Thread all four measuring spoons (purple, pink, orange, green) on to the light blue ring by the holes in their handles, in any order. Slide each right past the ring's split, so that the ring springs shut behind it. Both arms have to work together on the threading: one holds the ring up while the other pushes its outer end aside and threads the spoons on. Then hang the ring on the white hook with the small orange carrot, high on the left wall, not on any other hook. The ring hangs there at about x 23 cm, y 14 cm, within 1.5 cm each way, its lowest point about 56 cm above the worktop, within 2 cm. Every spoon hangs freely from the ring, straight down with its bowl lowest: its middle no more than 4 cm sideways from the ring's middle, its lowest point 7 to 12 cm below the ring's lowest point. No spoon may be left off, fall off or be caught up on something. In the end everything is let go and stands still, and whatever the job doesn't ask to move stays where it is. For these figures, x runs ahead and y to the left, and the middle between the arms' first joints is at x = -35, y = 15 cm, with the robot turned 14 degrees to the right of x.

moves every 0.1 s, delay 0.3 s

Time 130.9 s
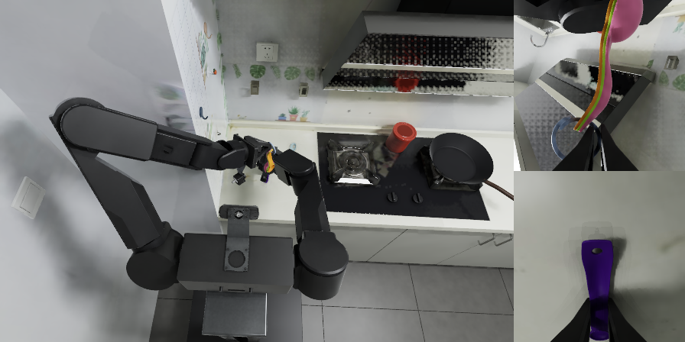C559 R517817432501600499404501526014e545719382 L513685381579540547439534572006e421613341

R495493463499510503500
R493495472499506503500
R493504474498504503500
R498507478500506502500
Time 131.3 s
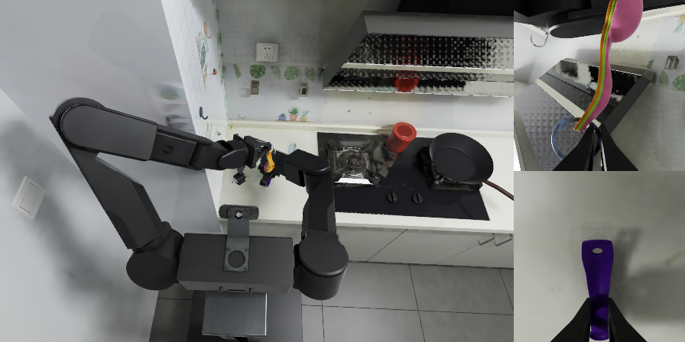C559 R519811424503600502410502543014e556719381 L513685381579540547439534572006e421613341

R499509485499504503500
R501511492
R502507501500501500516
R502505502501501499516
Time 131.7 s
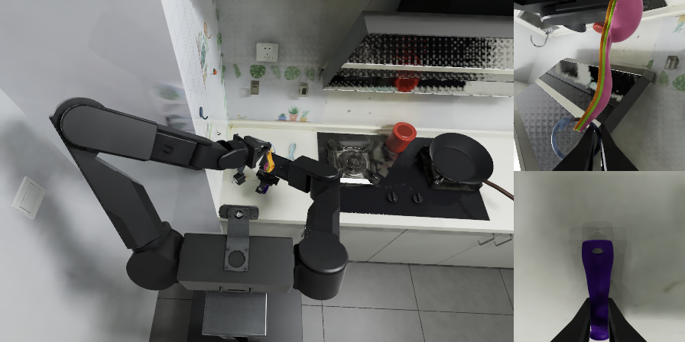C559 R517814416500600501412500548014e562723378 L513685381579540547439534572006e421613341

R502503501500501499511
R501499500
R501490503
R501484504499500501500
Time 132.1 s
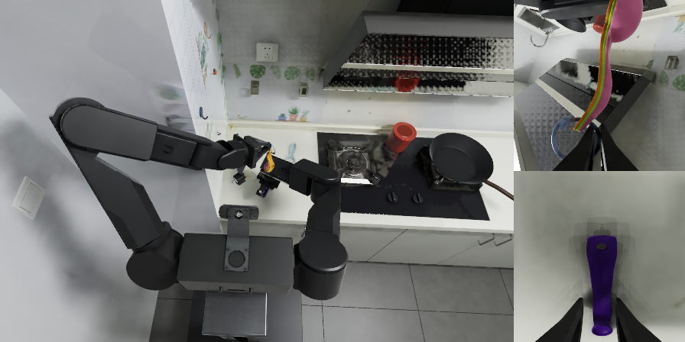C559 R517816414499600500413499549028e563726377 L513685381579540547439534572006e421613341

R498481503495499504517
R500477507494499504518
R506480512492500504510
R507485510488500506500
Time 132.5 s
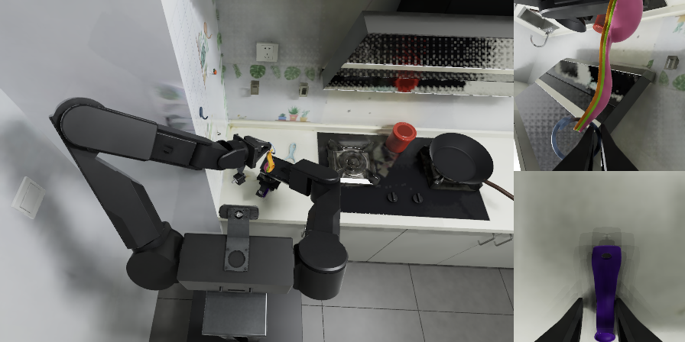C559 R516815411497600493413500549036e562724378 L513685381579540547439534572006e421613341

R511490511488501504500
R509489512488501504500
R502488512489499505500
R501488513491499504500
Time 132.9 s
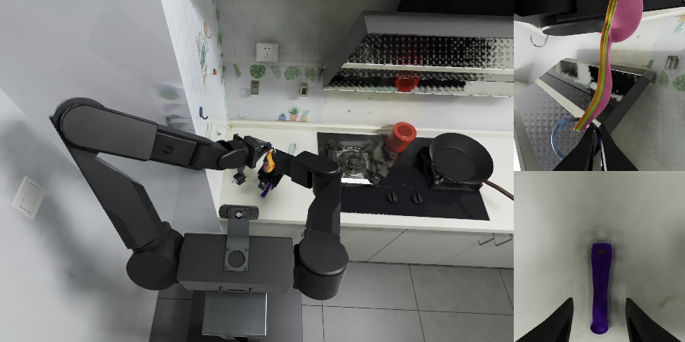C559 R518809412487596475412500547045e560717380 L513685381579540547439534572006e421613341

R503491512495500502500
R504494512498500500500
R501494508
R498495507
